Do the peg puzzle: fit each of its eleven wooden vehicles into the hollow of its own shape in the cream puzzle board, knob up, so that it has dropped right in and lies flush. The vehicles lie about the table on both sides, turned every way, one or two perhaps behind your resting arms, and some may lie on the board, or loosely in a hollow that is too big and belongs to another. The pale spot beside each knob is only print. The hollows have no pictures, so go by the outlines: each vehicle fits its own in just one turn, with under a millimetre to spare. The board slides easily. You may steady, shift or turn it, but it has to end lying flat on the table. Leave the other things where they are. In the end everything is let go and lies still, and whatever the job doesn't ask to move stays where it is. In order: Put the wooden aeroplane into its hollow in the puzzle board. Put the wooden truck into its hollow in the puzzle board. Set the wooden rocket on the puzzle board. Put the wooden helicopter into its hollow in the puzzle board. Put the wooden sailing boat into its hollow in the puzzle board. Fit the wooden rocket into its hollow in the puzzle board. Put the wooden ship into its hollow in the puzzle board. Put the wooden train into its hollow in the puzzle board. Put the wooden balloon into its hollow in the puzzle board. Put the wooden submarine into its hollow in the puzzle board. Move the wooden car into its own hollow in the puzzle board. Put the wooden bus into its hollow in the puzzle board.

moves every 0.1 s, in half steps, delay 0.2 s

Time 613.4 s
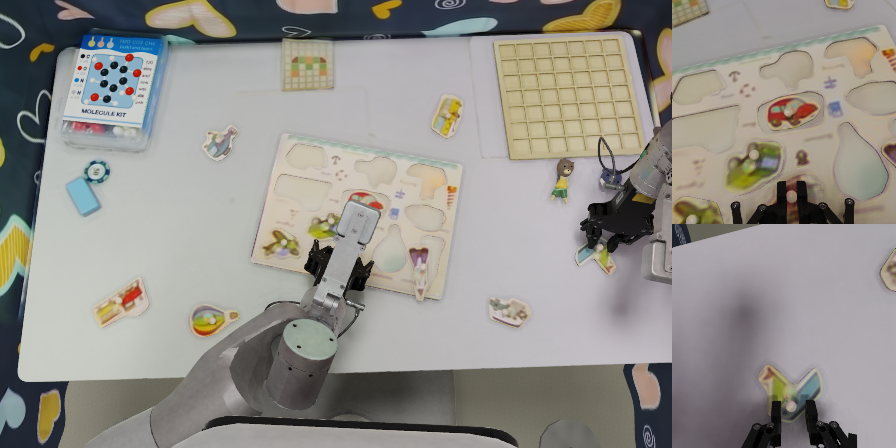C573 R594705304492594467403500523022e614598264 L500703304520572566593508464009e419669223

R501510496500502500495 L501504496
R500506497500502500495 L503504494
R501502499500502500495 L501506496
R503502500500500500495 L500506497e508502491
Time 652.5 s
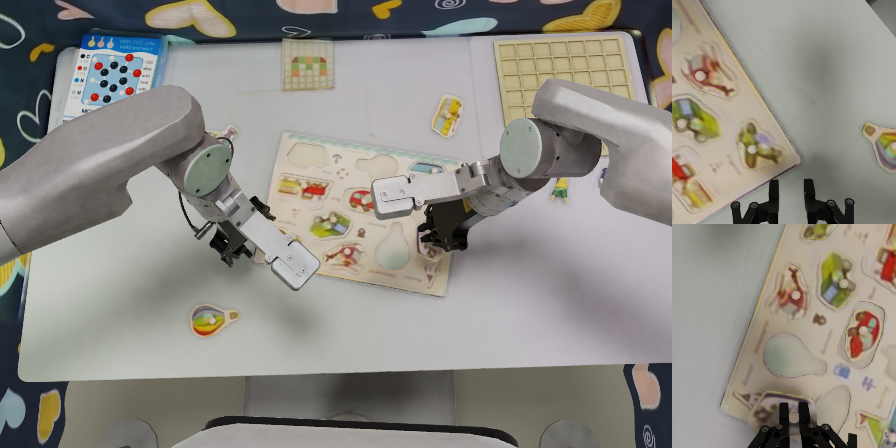C573 R526693307464593492488503599009e609598270 L466692302511599488431499428022e392609273

R462502530499536501492 L479496468500540500500
R460502528499536501492 L479498468499538499500e491464494
R459502530499538501492 L482500468497538497500e496460496
R459504530499536501492 L476500470497538500500
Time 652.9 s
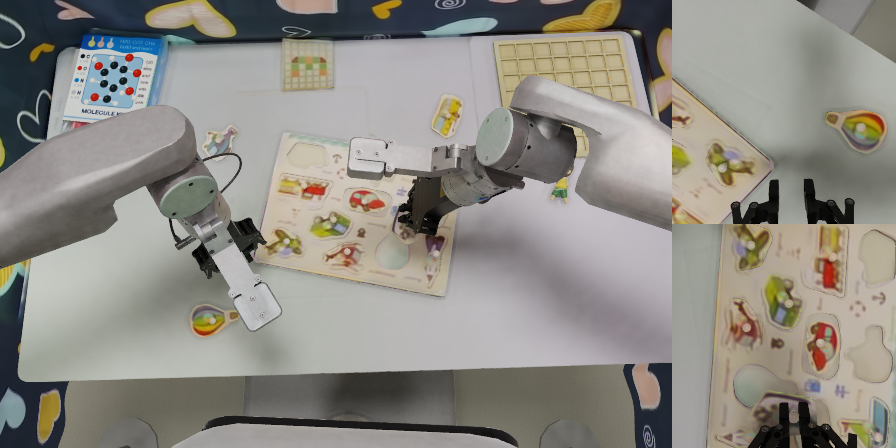C573 R519693314462593503516503599009e606603273 L461692296508599485414499449022e389605271

R459506527497536503492 L479502470496538499500
R459506527497536503492 L480504469494538497500
R459506527497536503492 L480504469492538497500e503472503
R458506526497538503492 L480508466490538499500e510466510
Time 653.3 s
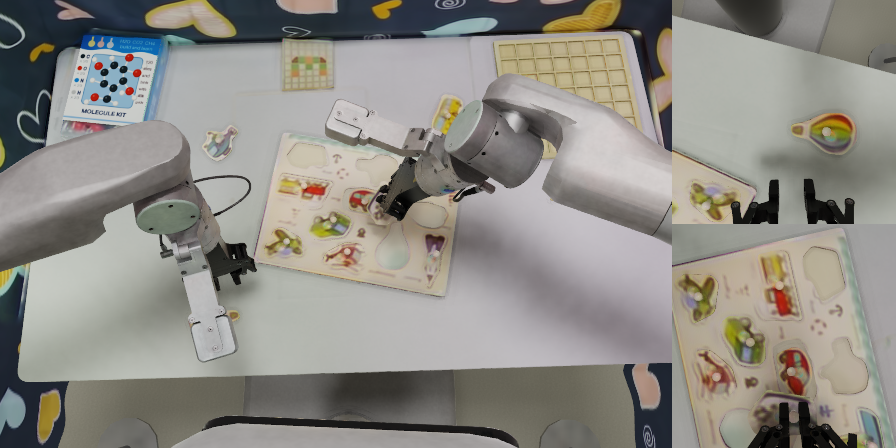C573 R512693322464592513542504591009e601612274 L457693289504598480403499475022e388600270

R456508524497538503492 L479508470492538500500
R456510524499536504492e458520520 L483512475492538500500
R456508527499536504492e458504526 L487514476492538500500
R465506535501536499492 L491512480490538501500e535476532
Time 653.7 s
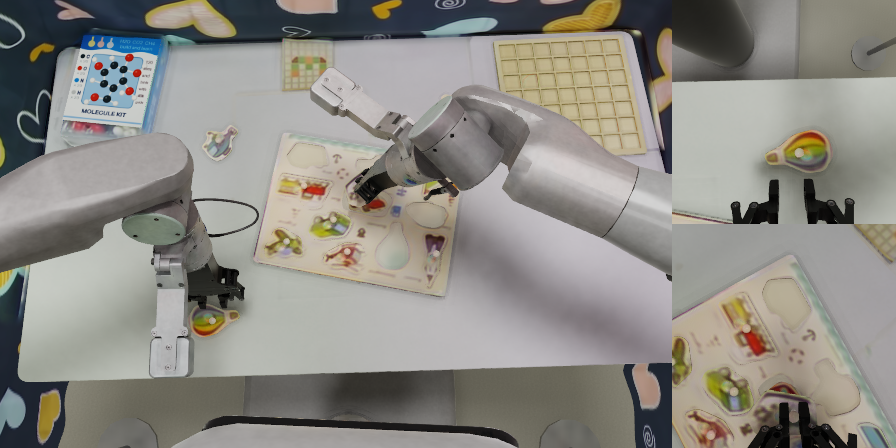C573 R505694328467592522566506575009e594623276 L452695283499596473400500501022e390597271

R459504533500536500492 L494510486487538501500e545470539
R456506527500536503492 L494502500494524503500
R458508528500538503492 L500500503500506503500
R458512528500538503492
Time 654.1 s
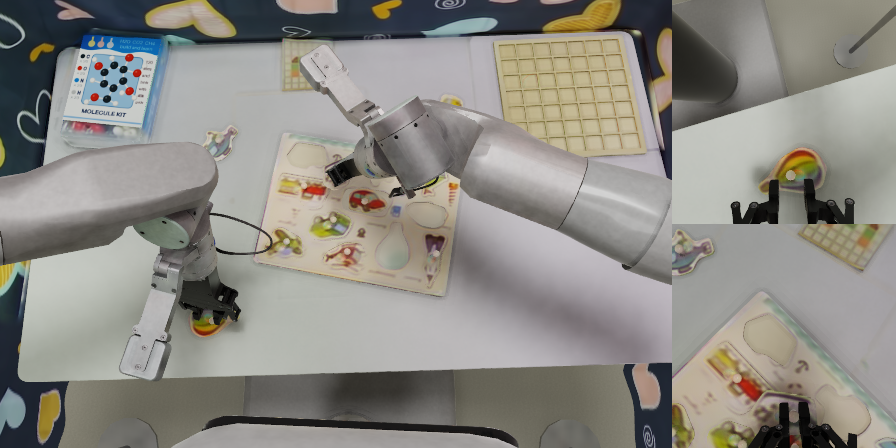C573 R498695335474592530584505554009e585625280 L450698279491594467403500526022e395594276

R458512528500536503492
R470508513499520501492 Le507486504
R475508511499520501492 Le509484506
R479508518500528503492
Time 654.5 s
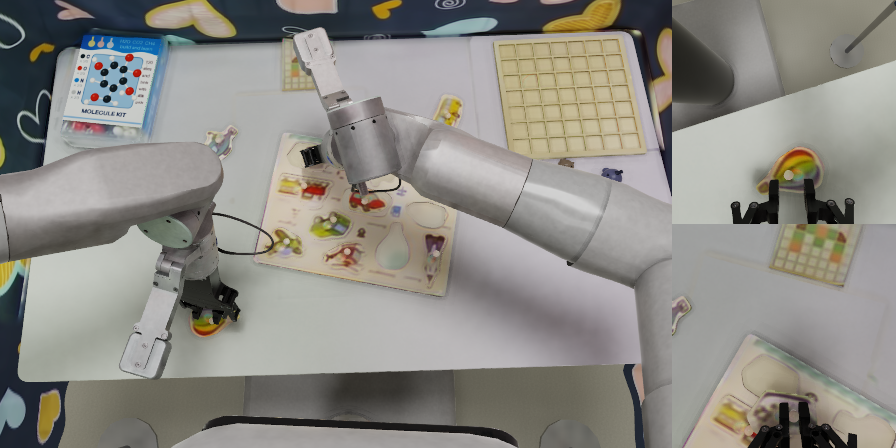C573 R491697341482591536595506532009e574629282 L450698279490594467404500527022e396593277

R477508511500524503492e465496510
R482510507499526501492e465494510
R489508511501530499492
R487506504500520500492
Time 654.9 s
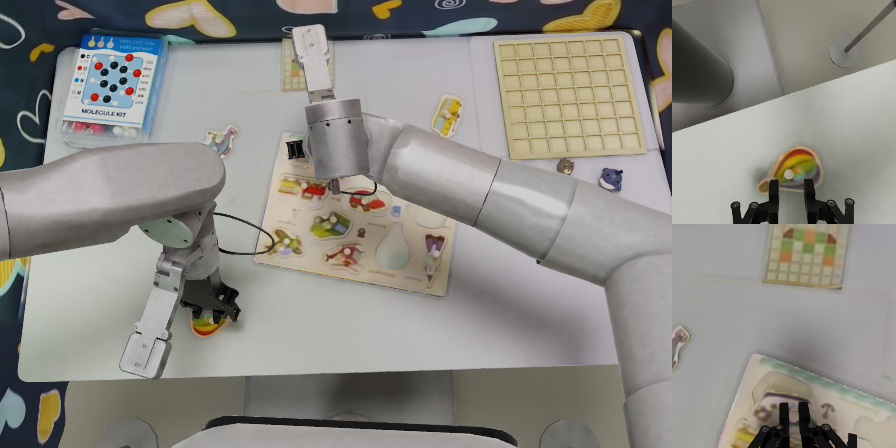C573 R488698344487591539599508514009e567630283 L450698279490594467404499527022e397592277

R490510499499506501492
R497512500e499486507
R500516500e500484508
R504514504
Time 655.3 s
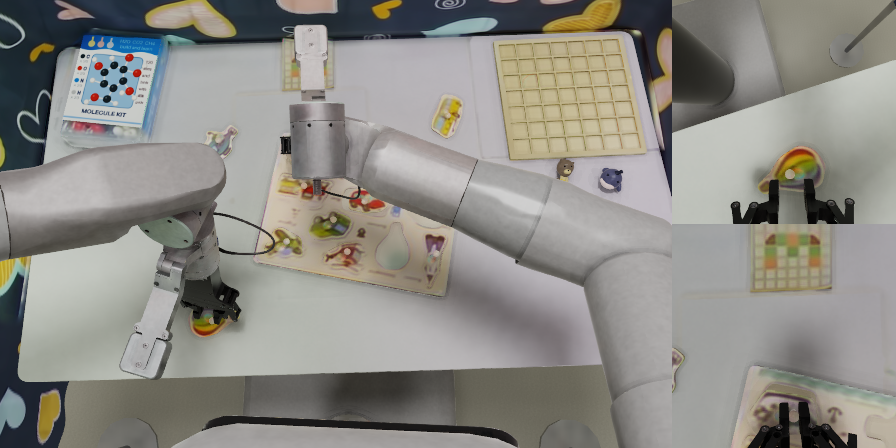C573 R486700345492591540600508503009e562630284 L451698279490594467404499527022e397592277

R503510503
R501506499
R499504499
hold
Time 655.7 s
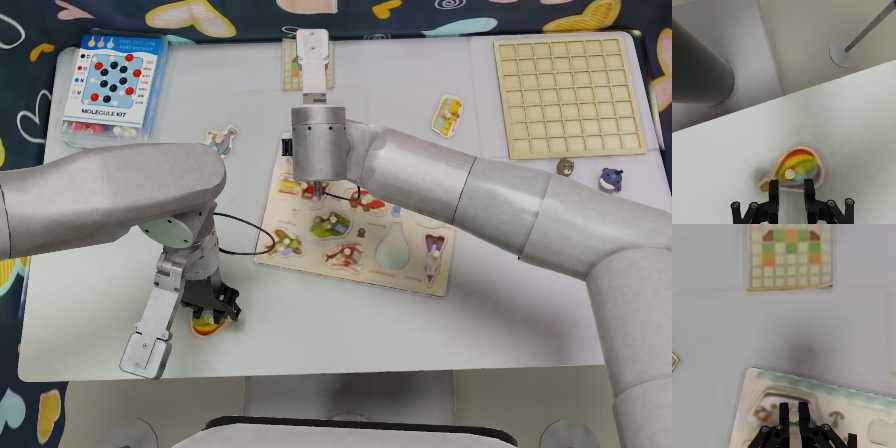C573 R486702345492591540600508503009e562629284 L451698279490594467404499527022e397592277

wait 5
R501506501500502500508 L500516497
R501510501501504501500 L499528496
R501510501 L499522493
R501508499 L499520493
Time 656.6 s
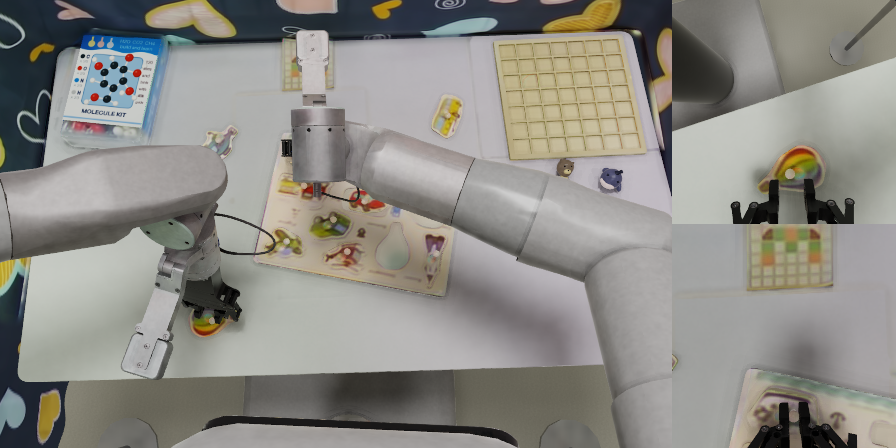C573 R486703345492591540600508502009e562629284 L451700279490594468404499528022e397592277

R500506500e497488506 L499520493
R500506500e499486507 L497518492
R503500503 L499516493
R503500500 L497516494
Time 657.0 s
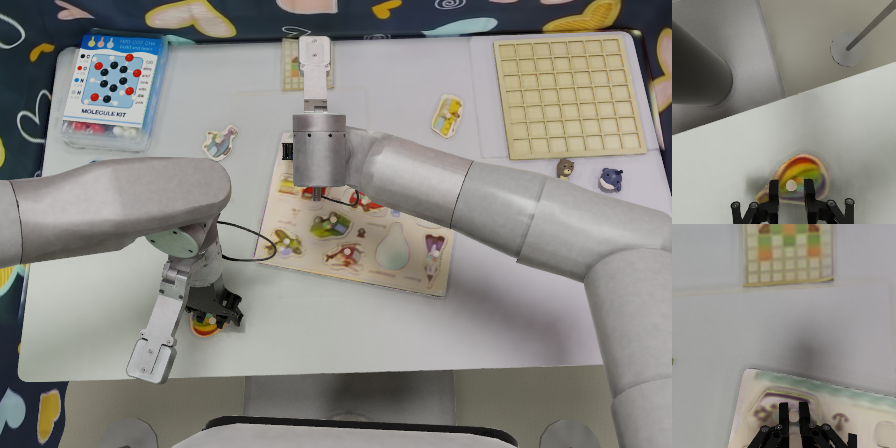C573 R486705345492591540600509501009e562629284 L450703278490594468404499528022e397595278

R504500499 L497510494499500499495
R506500497 L497506497499500499495e493512496
R506502497 L499502499500500500495
R504504499 L500502500500498500495
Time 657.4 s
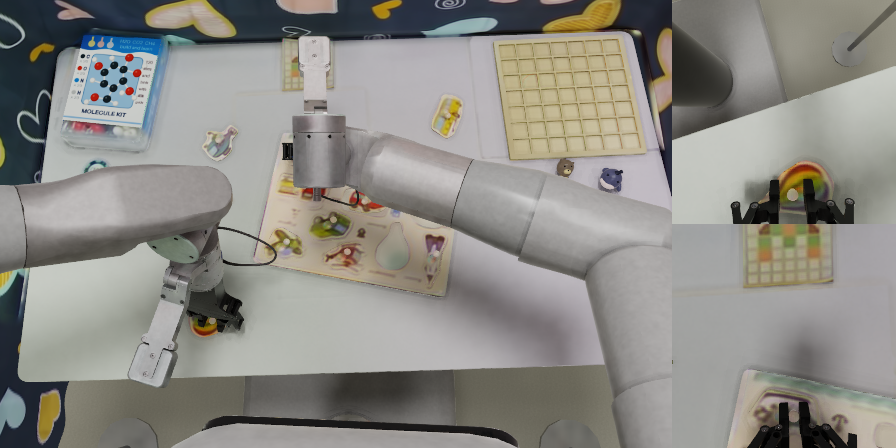C573 R486705345492591541600508501009e562628285 L450706277490594467404500528020e397597278

R504506499 L500500500500498500495
R504508499 L500500500500500500495
R506508497 L500500500500500500495
R507510496 L500500500500500500495
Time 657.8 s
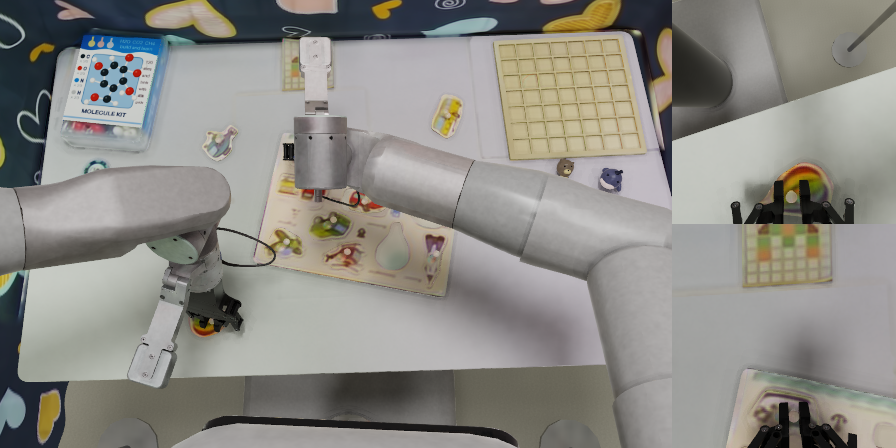C573 R487705345492591541600509502009e562628285 L450706277490594467404500528013e397597278

R506510494 L500500500500500500495
R506508494e500494503 L500500500500500500495
R506508494e500494503 L500500500500500500495
R507508496 L500500500500500500495
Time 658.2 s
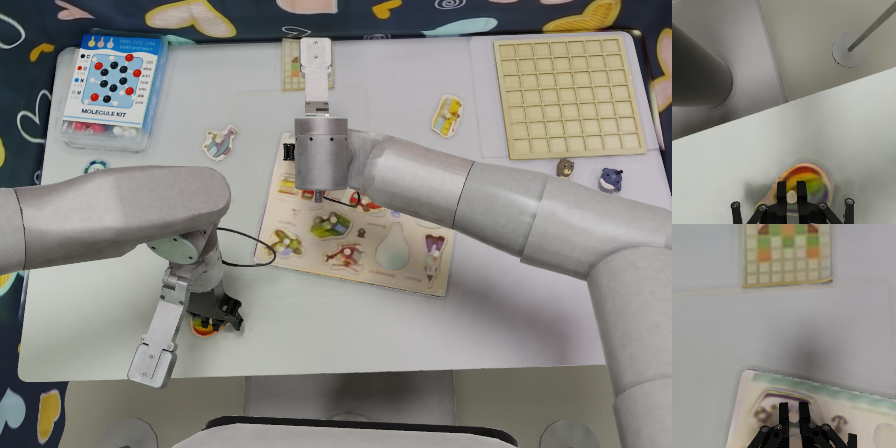C573 R487706345491591542600509501009e562629285 L450706277491594467404500528009e397598278

R506508494 L500500500500500500508
R506508494
R506508494
R506508494
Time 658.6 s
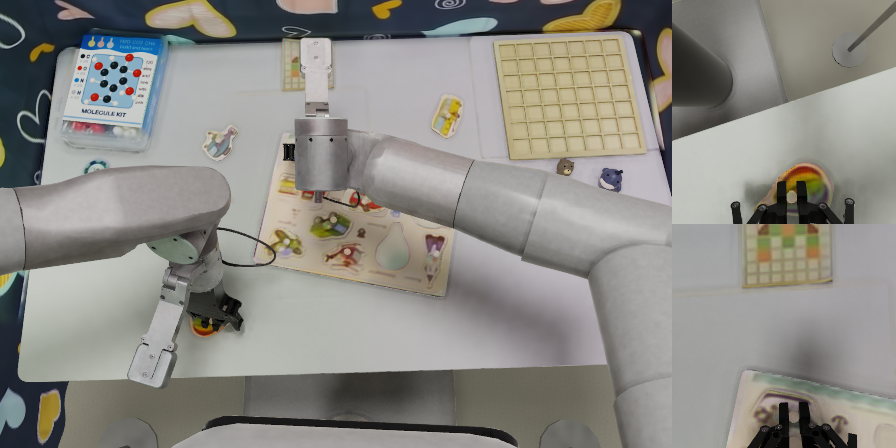C573 R487706345491590542600509501009e562628285 L450706277491594467404500528009e397598278

R503502497
R500498500
R503498500
hold
R504500499
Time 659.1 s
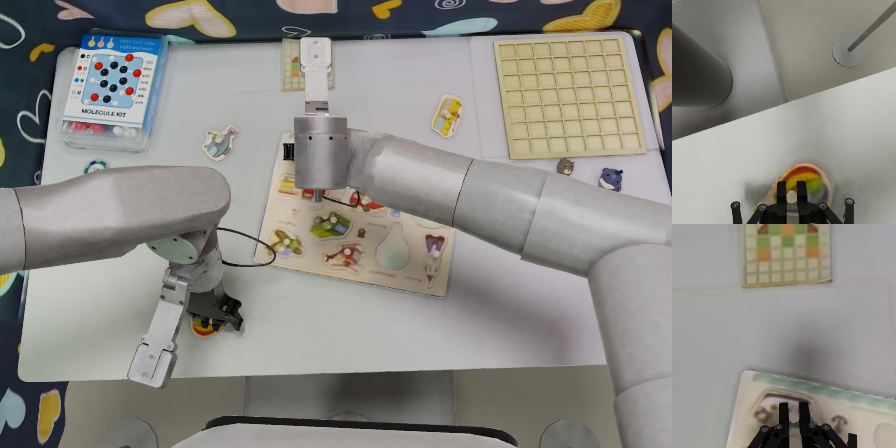C573 R487706345492591541600509501009e562628285 L450706277491594467404500528009e397598278

R504500499
R504500499
R503502500
R504504499
R504506499
R504508499
R506510497
R506510497
R506508497
R506506497
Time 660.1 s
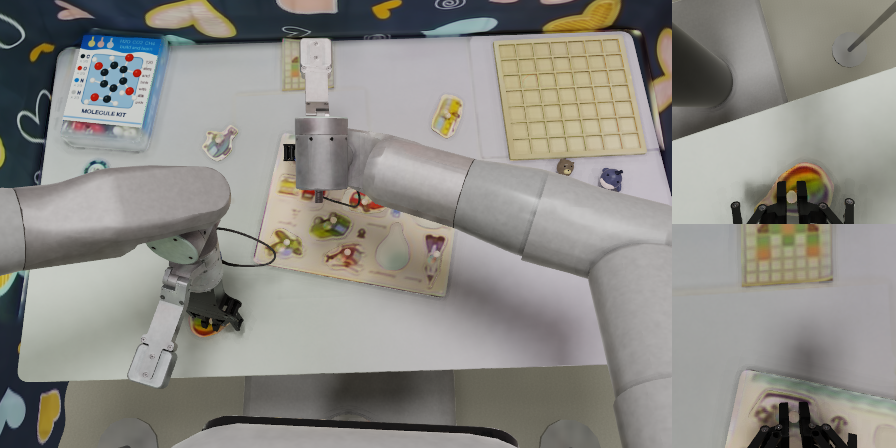C573 R487706345491591541600509502009e562628285 L450706277491594467404500528009e397598278

R506506497
R506506497
R506506497
R506506497
R506506497
R506506497499500499514 L500482500500500500490
R504506499499500499513 L500464500
R504490499499500499510 L517460508500484500493
R507476499 L530464515500468503493
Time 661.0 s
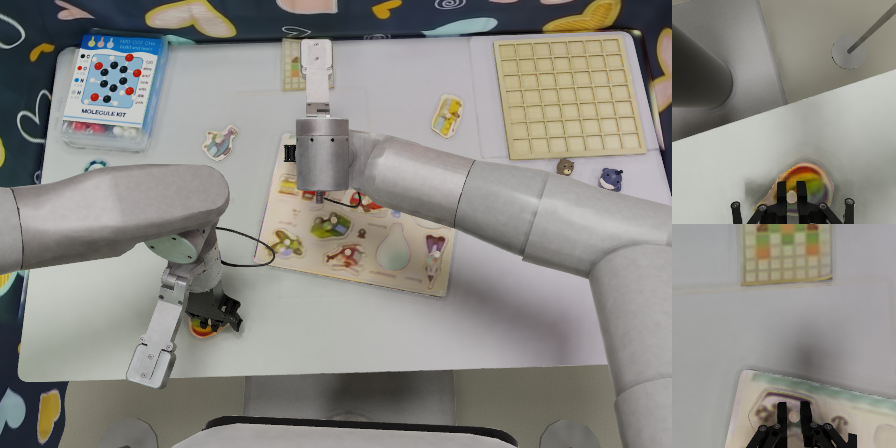C573 R487706345491591541600509502015e563628285 L450704277490594467404500527009e397597277

R520466500499506499500 L545468525501468504493
R525460506501510499500 L558470530501472501493
R528468508503510500500 L555476527501478501493
R540468506501510501500 L551484525501480501493e543476525
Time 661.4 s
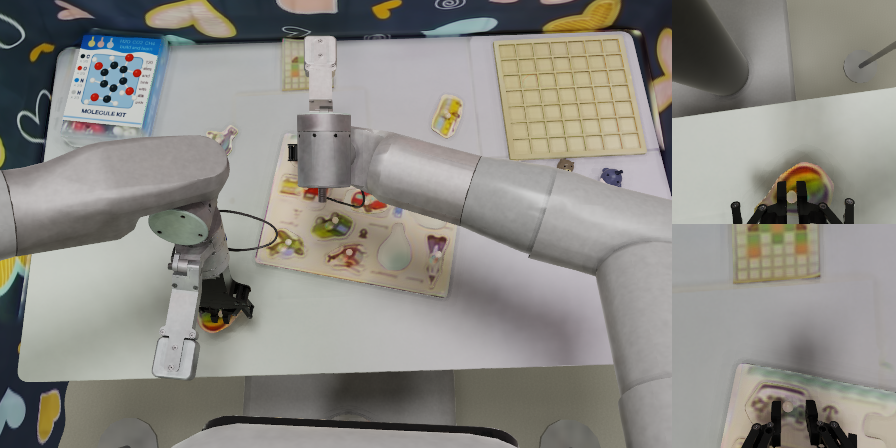C573 R490703343494592540600507499022e565626285 L457697279496593464400499507009e398593278

R558466504500510500500 L555488524500478503493e547476527
R568462508500510500500 L554488528501478504493
R547472507501508501500 L537492520501486501493
R548474508501508501500 L540494517500486500493
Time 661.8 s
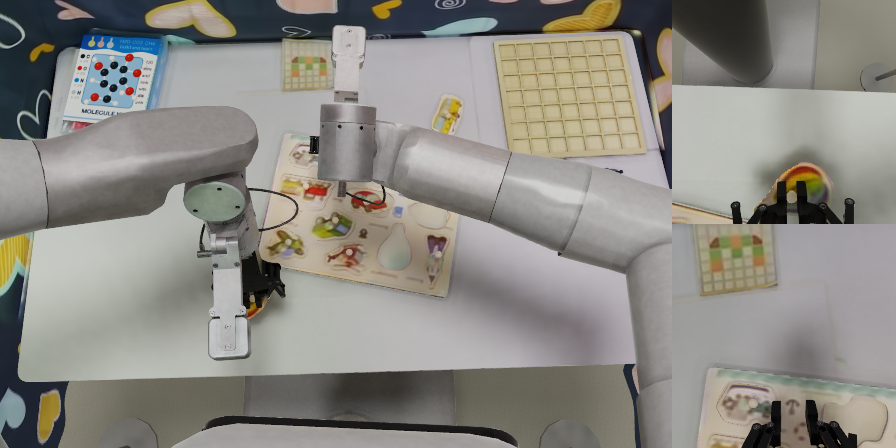C573 R499698343498592540600505493022e572624285 L468694283501593464401497490009e406589283

R558476504501508501500 L550496518499480501493
R575472507501512499500 L558496524500478503493e550490521
R551480505501508499500 L540498517500486503493e538486515
R548480505501508501500 L537500520501486501493
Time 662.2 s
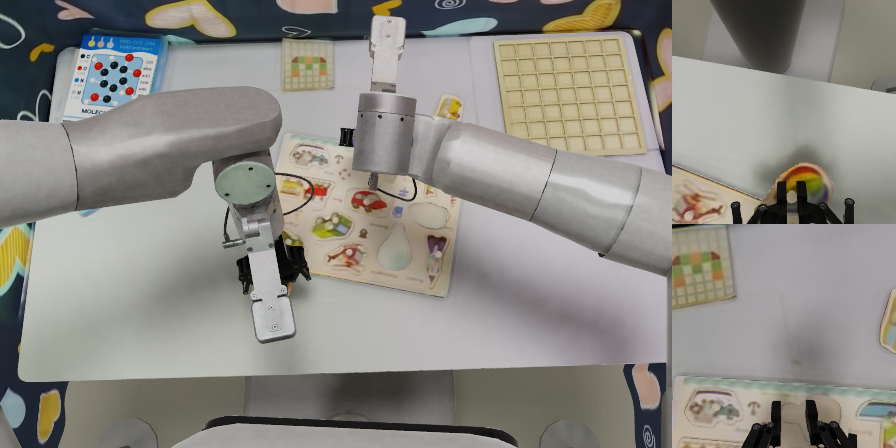C573 R511694344500592540599505487022e581622283 L478692287505593463403496477009e412589286

R558480504501508501500 L547502521499478501493
R575478507501512499500 L559502522499476501493
R551482505500508500500 L541502515500486500493
R550484507501508501500 L541502515500486500493e535496510
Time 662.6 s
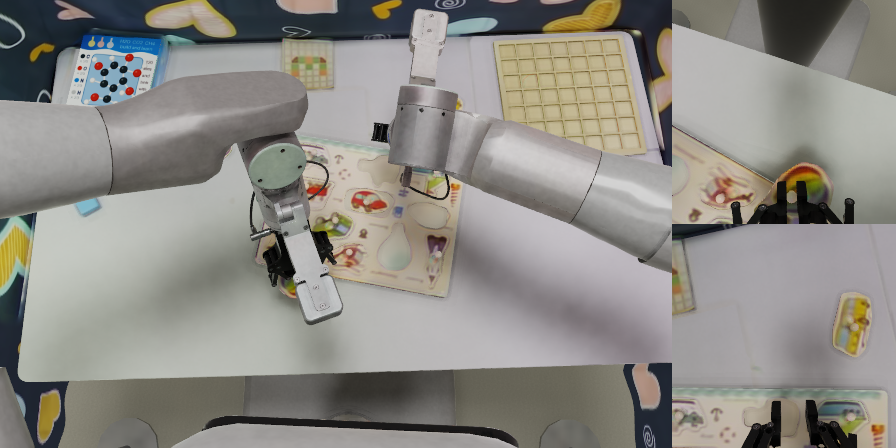C573 R522691344504592539598504482022e589621280 L487692291509593464407495464009e419589289

R561484504501508501500 L551504520499480501493e542498511
R575484504501510499500e547476476 L557504525500478503493
R551486505501506499500e531478486 L538504515499484501493
R552488507501508499500 L541506515500484500493
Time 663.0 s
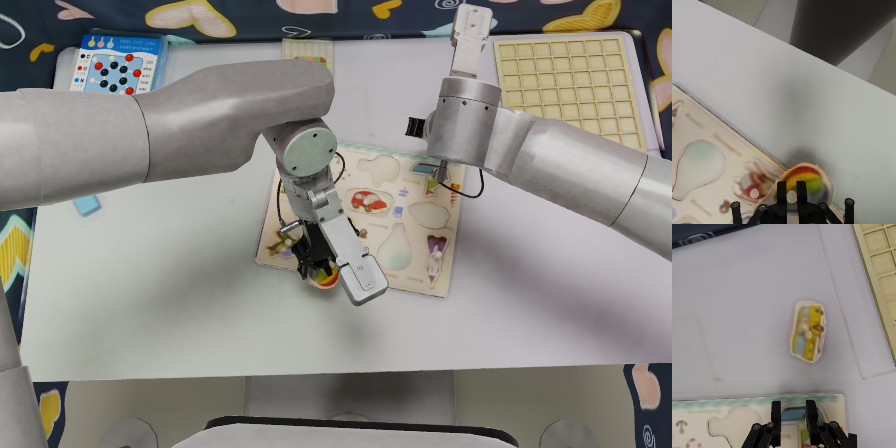C573 R534690344506592539597503476022e596618276 L496692295513593464413494452009e426589291

R561490504500508500500 L551508520499480501493
R576490505500510500500 L561510521499478501493
R552488504501508501500 L540508514500484500493
R551490505503508500500 L537510511500484500493
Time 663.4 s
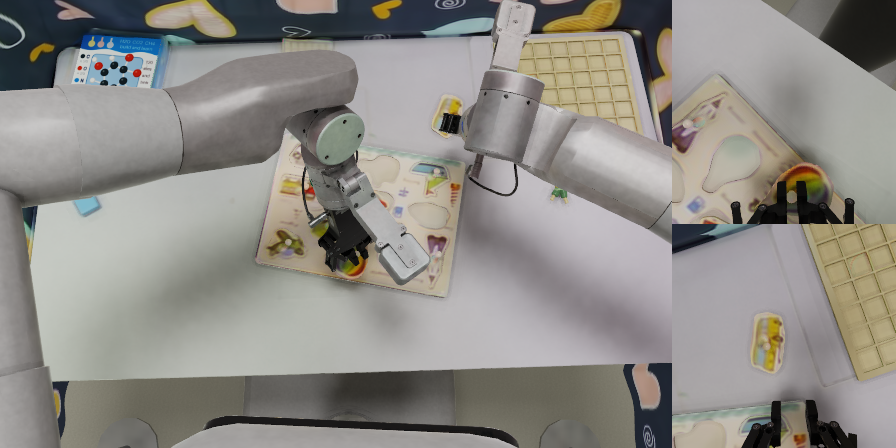C573 R546689344509592538596502471022e603615272 L505694298517592466420493440009e431592293

R558492507500508500500 L541512515497480500493
R576494508500510500500 L550514515497478500493
R554494508503508500500 L533510513500484500493
R548496508501508499500 L524510507500486500493
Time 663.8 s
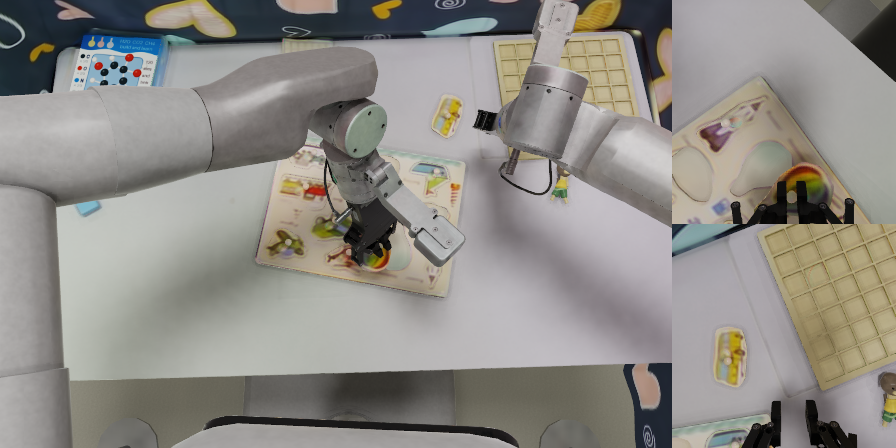C573 R558688344512592537594502466022e608613268 L513696301522592467429492430009e436596294

R542500508500508500500 L518510507499482501493
R545502508500508500500 L517510503497484500493
R538500507500506500500 L514508503499486499493
R530498507 L511506503500488500493
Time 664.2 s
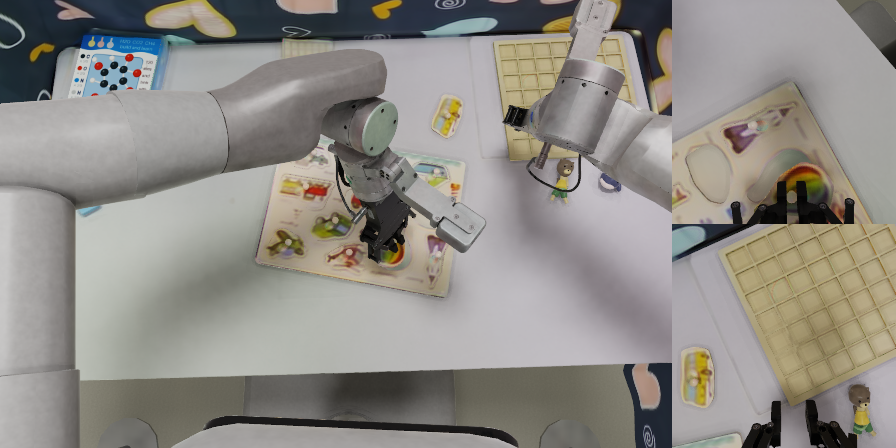C573 R568689345515592536592501461022e611612264 L518698303525592470438491422009e439598294

R521500507501506501500 L507508501
R516502507501506501500 L503510500e497520500
R513502507500506500500 L501512499e497522500
R514500508501506499500 L501510499
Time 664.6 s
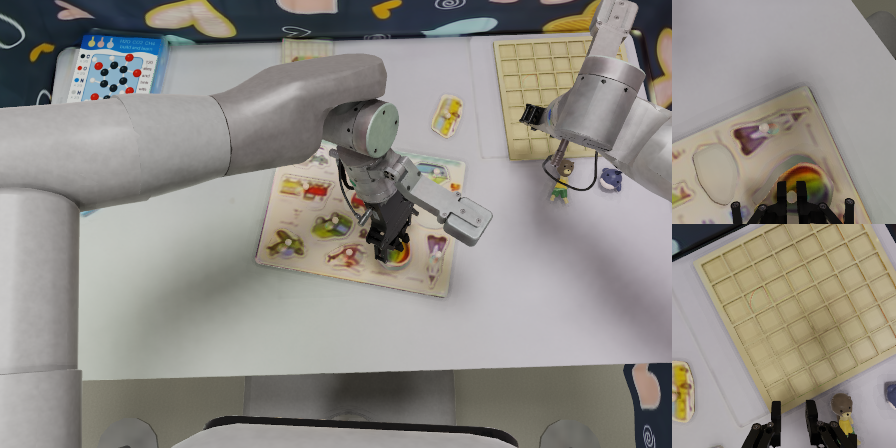C573 R574690345516592535591500458022e613612263 L520699304527592471443491418009e439600294

R513500507503506500500 L500510500
R510502507501504501500 L501510501
R509502506 L500508500
R504498504 L500504500
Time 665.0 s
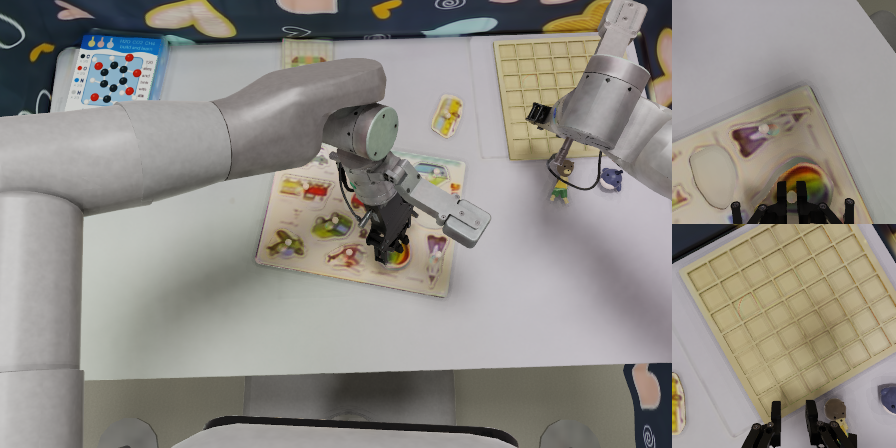C573 R576691346518592534589500454022e613612263 L520701304527592471444491418009e439603294

R499496504
R499496504
R499496504
R499496504
R499496504
R497496503
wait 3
L503506500500502500508
L504512499
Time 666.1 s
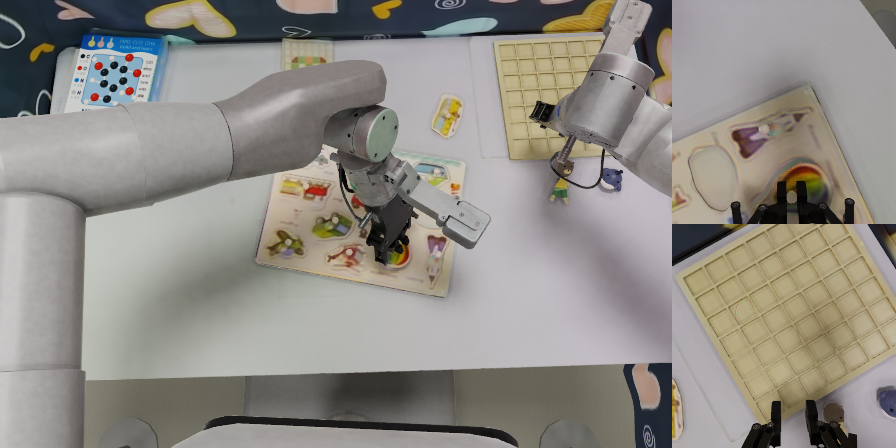C573 R577691346518592535589500454022e613612262 L520702304527592471443491418009e439603294

L503514497
L500512497
L500508500
L499504501
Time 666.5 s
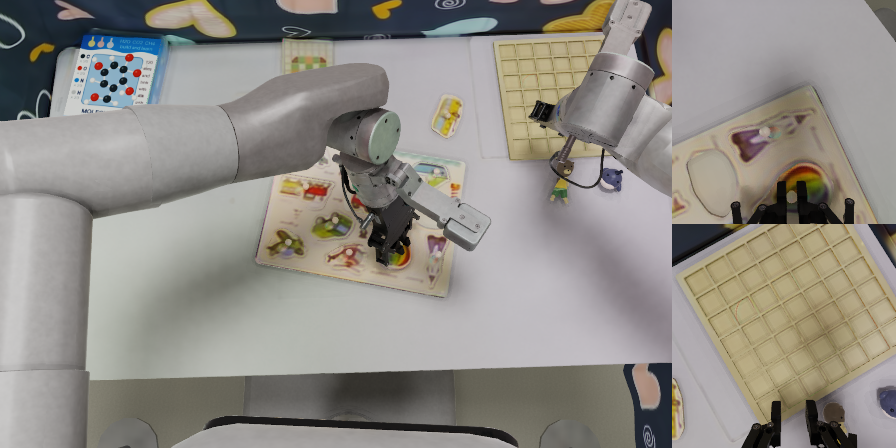C573 R577691347518592535589500454022e613612263 L520704304527592471443491419009e440604294

L500502503
L500502503e496516499
L500504503e496518499
L501504501
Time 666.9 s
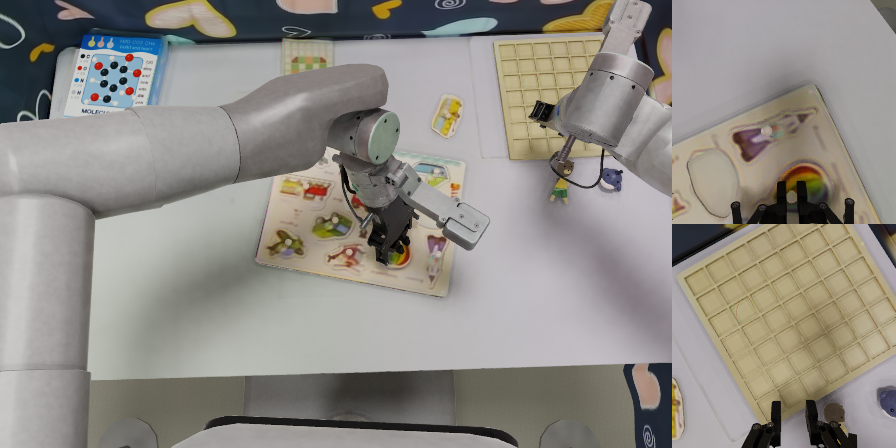C573 R577691347518592535589500454022e613612263 L520704304527592471442491419009e440605294

L499506501
L499506501
L497508500
L497508500
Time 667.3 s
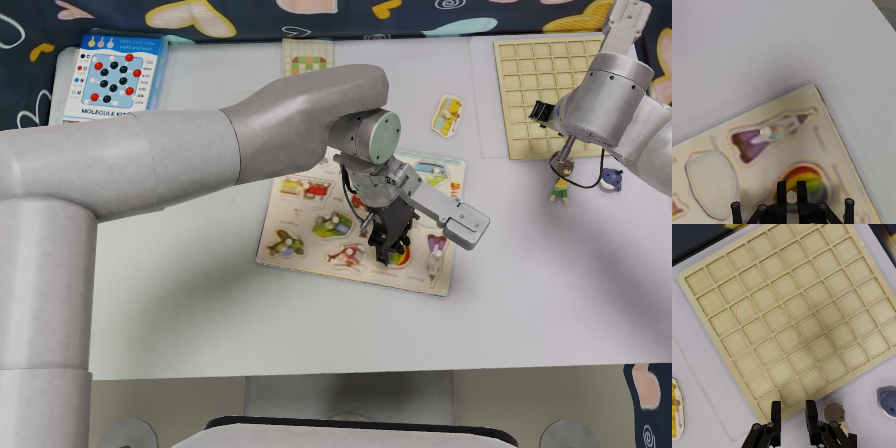C573 R577691347518592535589500454022e613612263 L521705304527592471442491419009e440607294

L497506500
L497506500
L497506500
L497506500
L497506500
L497506500
L497506500
L497506500
L497506500500500500514
L496506499500500500514
L496504499499500501510
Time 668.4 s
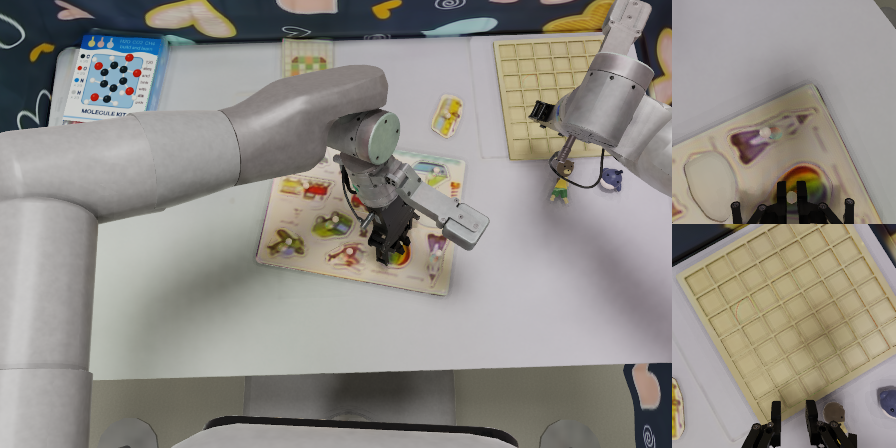C573 R577691347518592535589500454022e613612263 L521706304527592471442491419010e440608294

L496506501
L496506501
L496506501
L494506500
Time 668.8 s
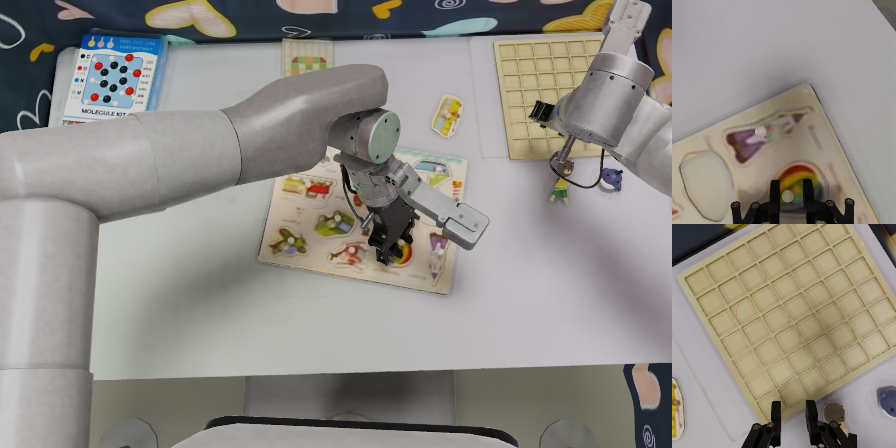C573 R577691347518592535589500454022e613612263 L521705304527591470442491419020e440608294

R482488493497486500500 L494490500
R463476486493472501500 L496474499
R448476482494470503500 L487468507501502501500
R441480480496474501500 L480472514504504501500
R432484475496476501500 L475476520506506503500
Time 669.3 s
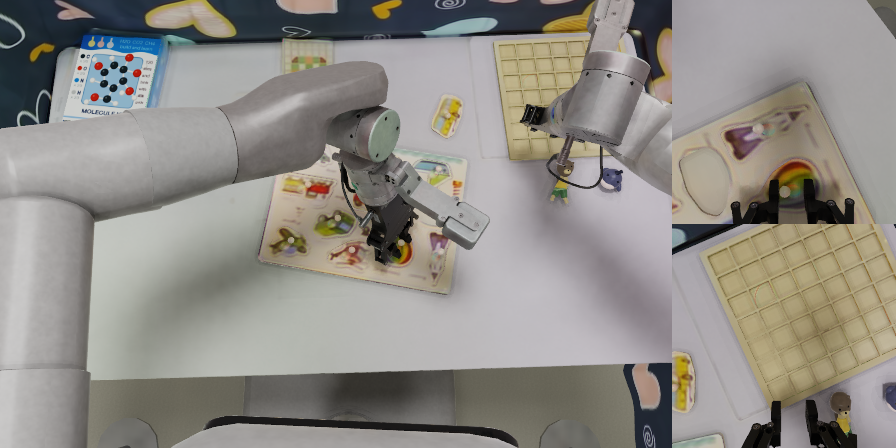C573 R572688344513593534594500465022e613611263 L520703304526592470442490419022e439606294

R456490485499484501500 L483484511
R455496483497484500500 L469484520503504500500
R443500478494480500500 L451480530504506501500
R426500472493474501500 L439474541504506504500
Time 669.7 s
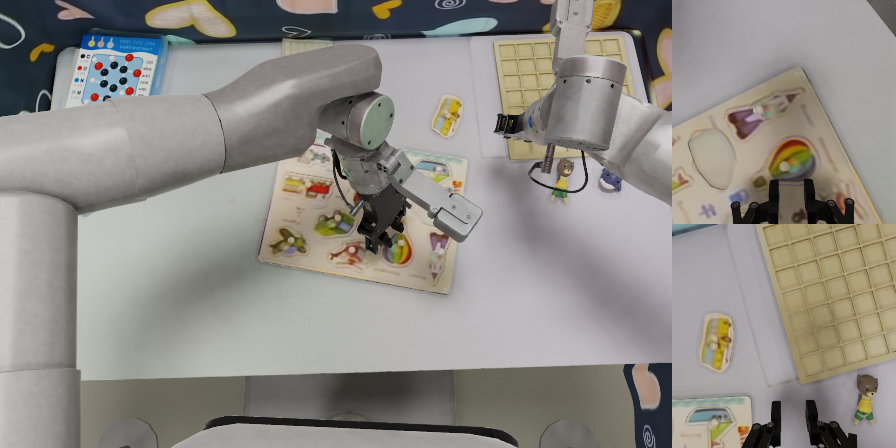C573 R561685341507594533598500478022e612610264 L516699307524593472439492421022e437602294

R456502482497484500500 L463482526
R456504482497484500500 L460488528504502501500
R445508476496480499500 L448488533504506501500
R428510471493474499500 L436484541504506501500
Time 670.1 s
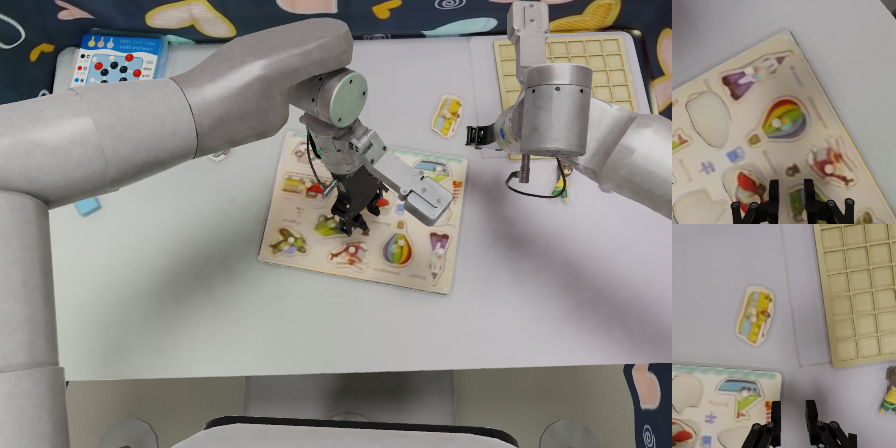C573 R550685337502595531600501491022e609611267 L507695313522594473436493424022e432599294

R453508479496484499500 L460490528
R455508480496484499500 L459492530503502503500
R446512478496480499500e475494526 L448492533503506503500e490480496
R429516472494474500500e466492531 L437490544506504503500e486476494
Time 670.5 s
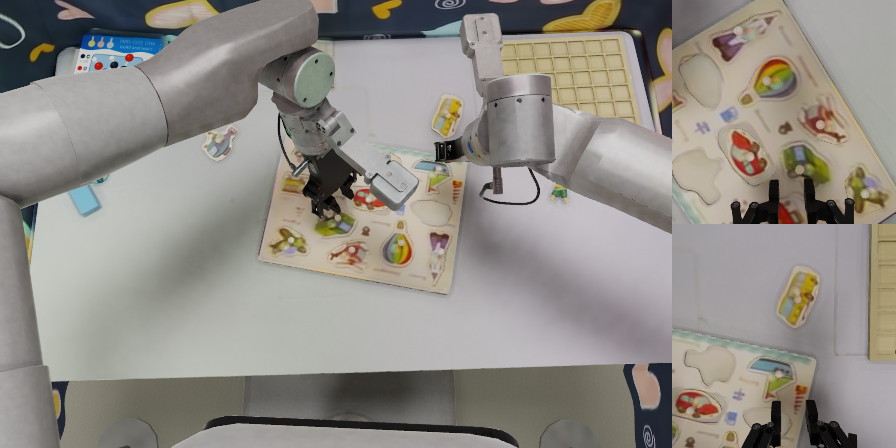C573 R539685333499596528600500504022e605612271 L498693319520595474433494426022e428596293

R458510483496484499500 L456494530
R458512483496484499500 L458496528504504501500
R446518480494480497500 L448496533503506503500
R431522473494474497500 L435496543503504503500
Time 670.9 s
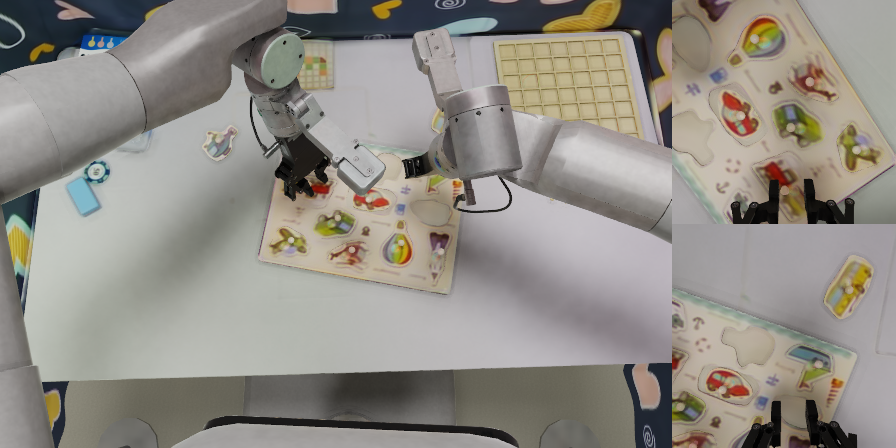C573 R528687329495597525598501518022e600611276 L488692325518595476430495429022e426594292

R456516482496484499500 L460496528
R463520483496484499500 L458500528504502501500e497488497
R458526483494480497500e465494521 L448502533504506501500e496492499
R443532478494474497500e455496526 L432500543506506503500
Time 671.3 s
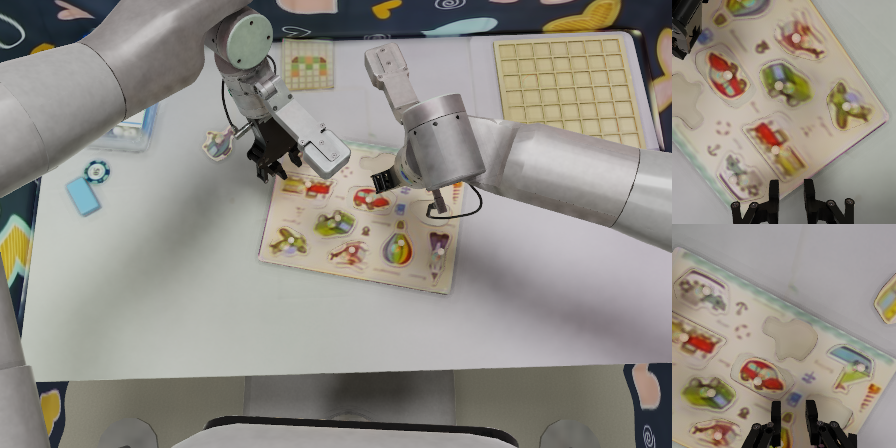C573 R517690325493597522595500531022e593612280 L479692332516596477428496431022e424593291

R469518489497484497500 L459500527
R482516493497486497500 L459504524501502501500
R484520496496480496500 L449506531503506503500
R480524494496476496500 L435508540506506503500
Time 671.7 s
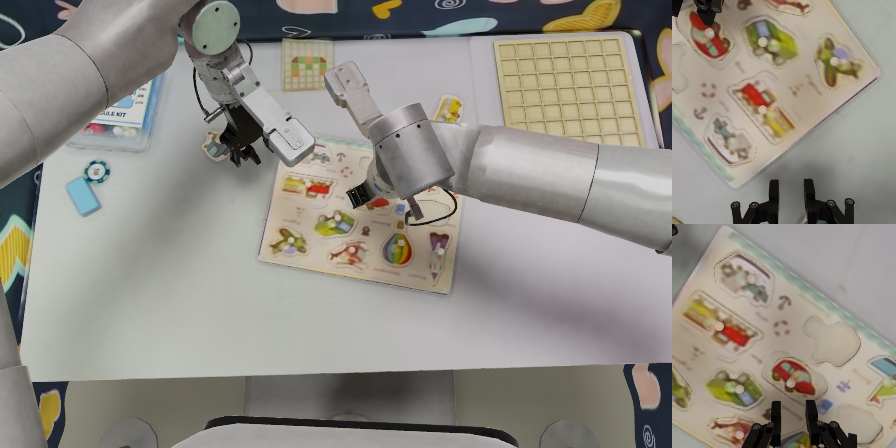C573 R509694322491598518590501543022e587612284 L469692338514597480425497434022e423593291

R490518496497486497500 L459506524
R499512496 L465510519501502501500
R503508497 L466512520503504500500
R506506497 L462512521503504500500
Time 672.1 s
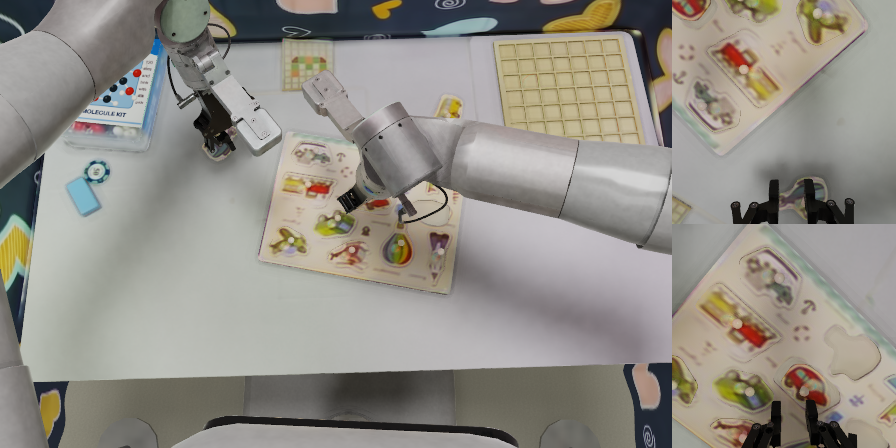C573 R506696322490598515585500553022e584613285 L460693344512598482422498437022e422595291

R506506497 L469510517
R506506497 L475510514501502501500
R504504499 L482510510
L489510506501504501500
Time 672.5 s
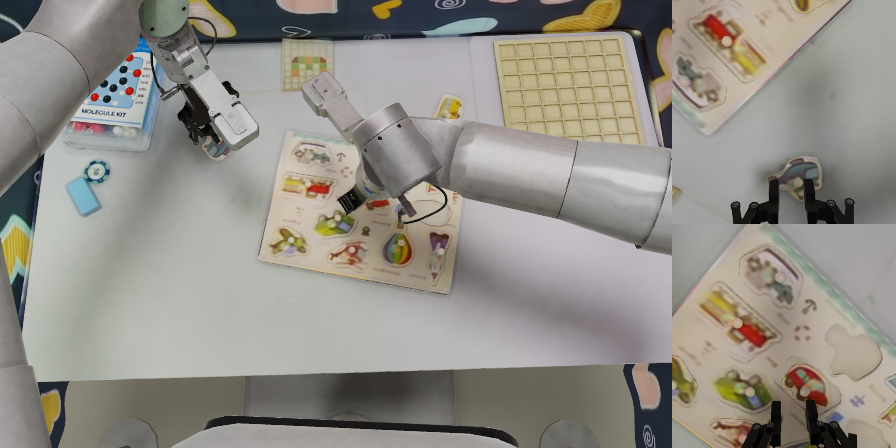C573 R506697322491598515585500553022e584613285 L453695348512598483420499440022e422598291

L489510506503504503500
L490510504
L490510504503502500500
L490510504503504500500
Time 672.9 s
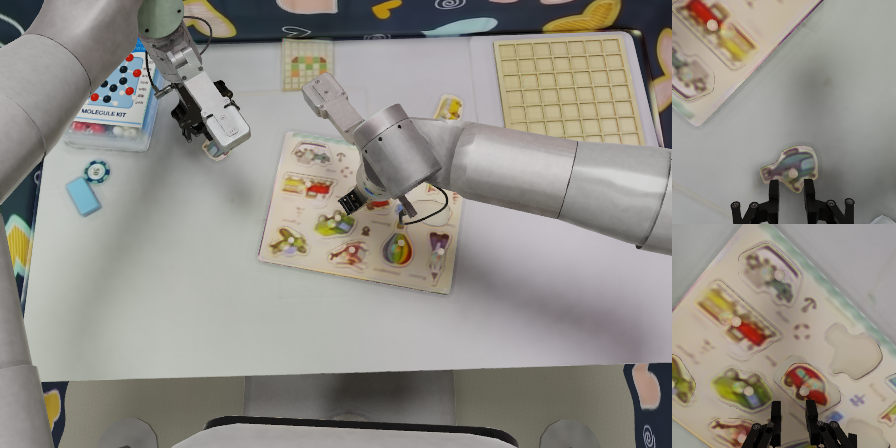C573 R506697321491598515585500553022e584613285 L451696350510598485419499442022e423599292

L493506501
L497504500
hold
hold
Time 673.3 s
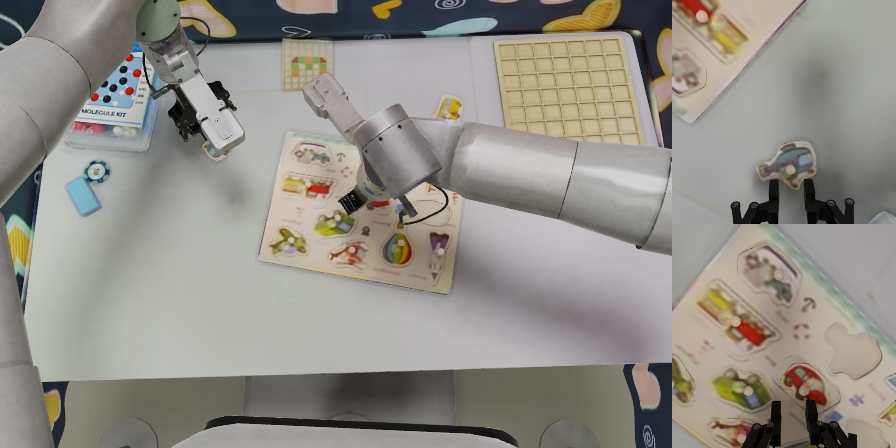C573 R506697321491598515585500553022e584613285 L449698350510599486418500443022e423600292

hold
R507514507 L500512497
R513524510 L501520496
R517528508 L503522494
R510518504 L501514496
R503516503 L500514497
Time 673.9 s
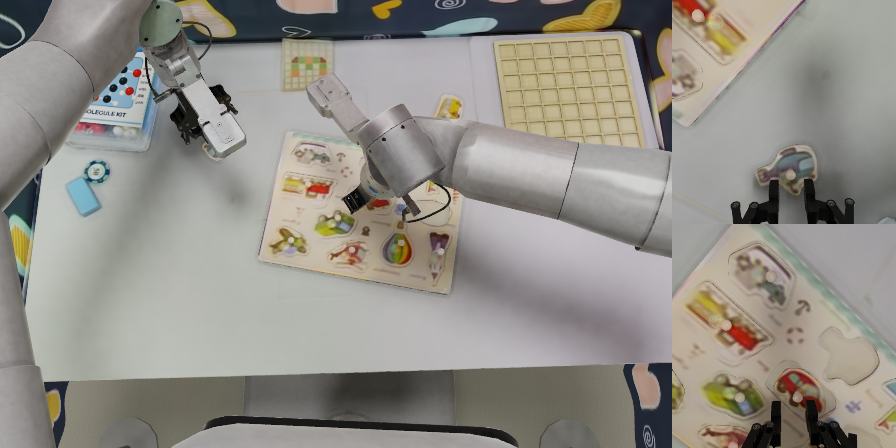C573 R508700323491598515584500554022e584614284 L449700350510598486418500443022e423601292

R499514501 L501516499
R497516500 L501518496
R494514500 L501514496
R494514500 L500514497
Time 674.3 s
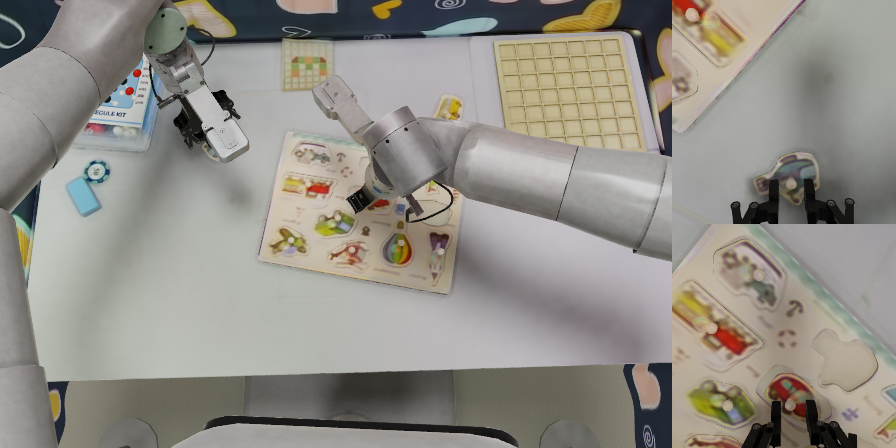C573 R509703324491598515585500553022e584616284 L450703350510599486418500443022e424603292

R494514500 L501514499
R496508499500500500495 L501510499500500500495
R496504499500500500495 L501504499500500500495e494512497
R494500500500500500495 L499502499500500500495e494510497
